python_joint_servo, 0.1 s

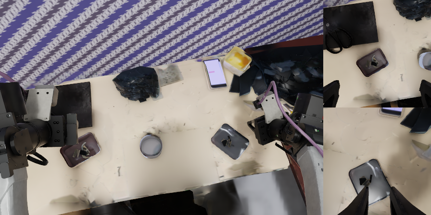R joints -18 78 58 -45 -24 -32, 320 -261 165, 50 27 -82, 36 -93 -8, 23. L joints 14 73 90 -79 6 12, 268 278 304, 48 0 -88, 1 -100 0, 90. Camera 62 27 875, 40 -1 -92, -1 -100 0
right.servo_j([-0.316, 1.359, 1.020, -0.784, -0.422, -0.565])
right.gripper.move(0.023)
left.servo_j([0.241, 1.275, 1.564, -1.377, 0.111, 0.205])
left.gripper.move(0.090)

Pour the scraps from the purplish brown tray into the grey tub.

right.servo_j([-0.341, 1.389, 0.890, -0.607, -0.560, -0.699])
